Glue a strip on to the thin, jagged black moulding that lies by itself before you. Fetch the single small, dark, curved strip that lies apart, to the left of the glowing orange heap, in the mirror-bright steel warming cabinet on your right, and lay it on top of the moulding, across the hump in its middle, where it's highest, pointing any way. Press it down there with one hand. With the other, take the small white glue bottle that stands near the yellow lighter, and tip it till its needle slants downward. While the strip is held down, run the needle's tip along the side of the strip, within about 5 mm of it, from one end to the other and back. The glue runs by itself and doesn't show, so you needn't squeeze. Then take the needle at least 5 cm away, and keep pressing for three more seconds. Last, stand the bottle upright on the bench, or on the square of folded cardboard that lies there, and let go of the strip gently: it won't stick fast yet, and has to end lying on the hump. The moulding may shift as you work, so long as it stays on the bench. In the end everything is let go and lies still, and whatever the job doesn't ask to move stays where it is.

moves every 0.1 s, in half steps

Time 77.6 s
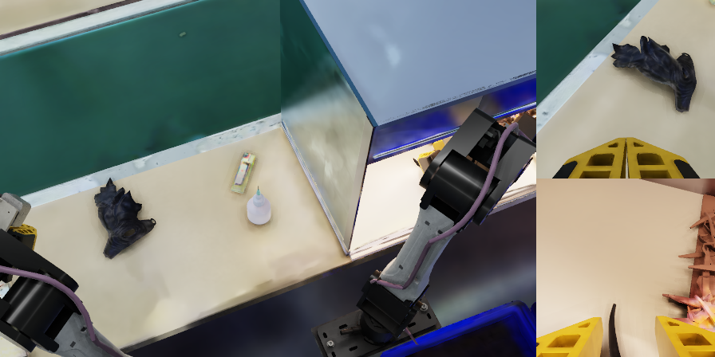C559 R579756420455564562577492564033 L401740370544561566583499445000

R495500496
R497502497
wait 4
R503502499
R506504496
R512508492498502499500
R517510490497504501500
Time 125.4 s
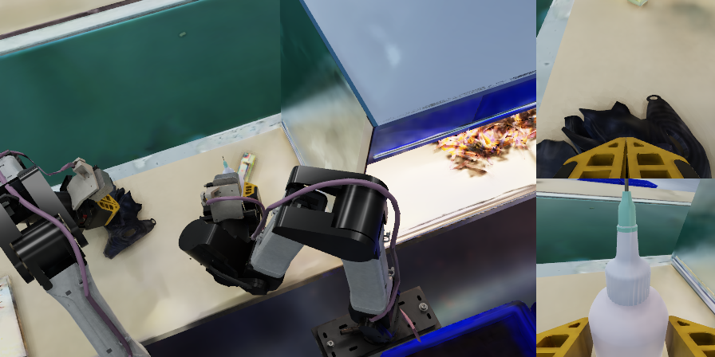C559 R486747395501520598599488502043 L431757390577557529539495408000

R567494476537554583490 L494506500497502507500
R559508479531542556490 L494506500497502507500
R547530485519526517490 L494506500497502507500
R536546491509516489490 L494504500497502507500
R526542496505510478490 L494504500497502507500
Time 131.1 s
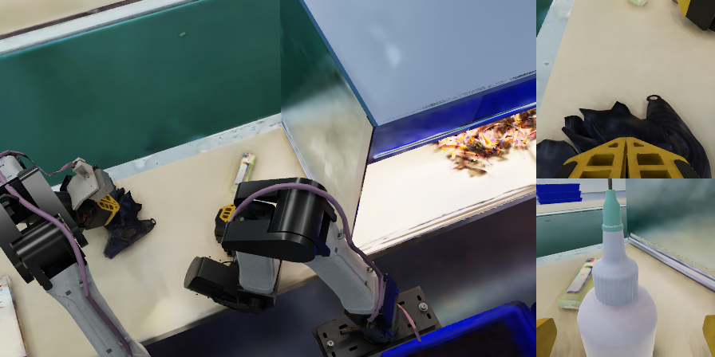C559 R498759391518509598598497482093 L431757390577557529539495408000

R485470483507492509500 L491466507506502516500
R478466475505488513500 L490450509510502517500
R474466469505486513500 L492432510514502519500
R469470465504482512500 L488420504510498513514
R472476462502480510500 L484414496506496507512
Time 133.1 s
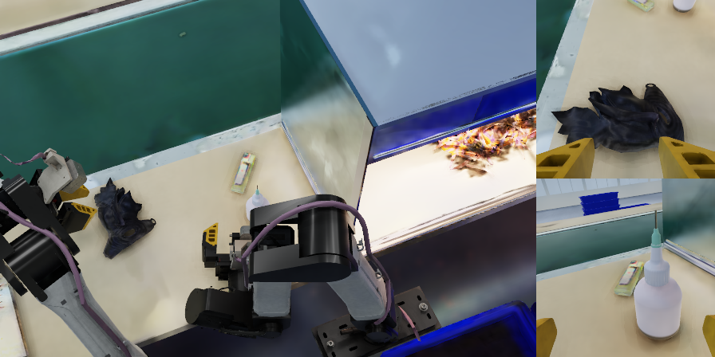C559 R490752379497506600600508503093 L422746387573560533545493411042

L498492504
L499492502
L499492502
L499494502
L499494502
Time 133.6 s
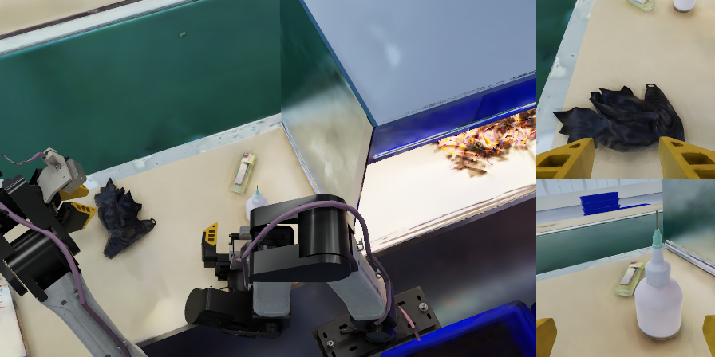C559 R490752379496506600600508503093 L421746387572561533545494411042

L499496502
hold
hold
hold
hold
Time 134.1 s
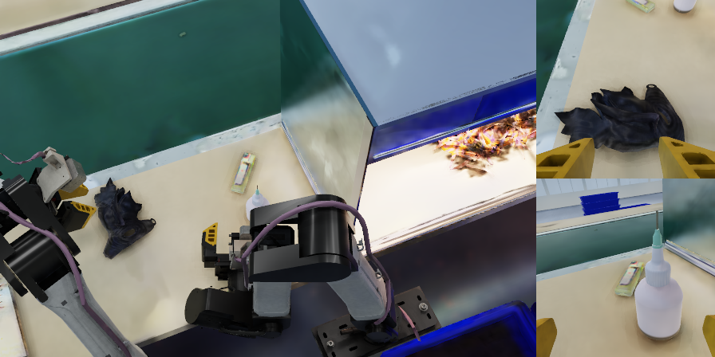C559 R490752379496506600600508503093 L421745387572561533545495411042

hold
hold
hold
hold
hold
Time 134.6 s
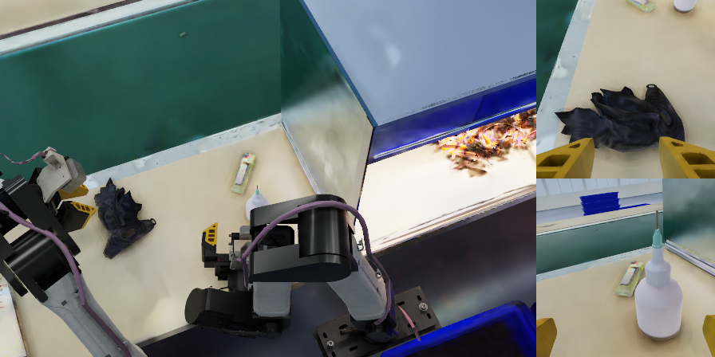C559 R490752379496506600600508503093 L421745387572561533545495411042

hold
hold
hold
hold
hold
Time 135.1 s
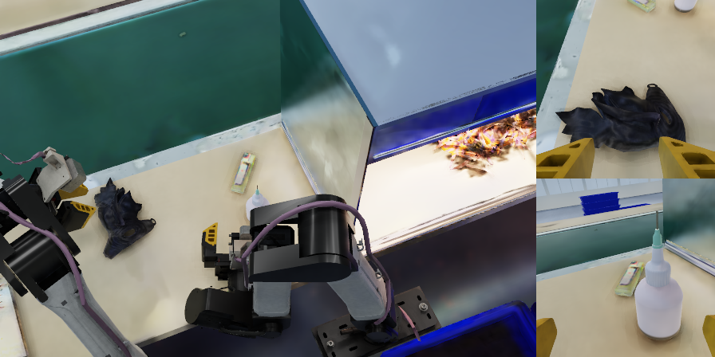C559 R490752379496506600600508503093 L421745387572561533545495411042

done
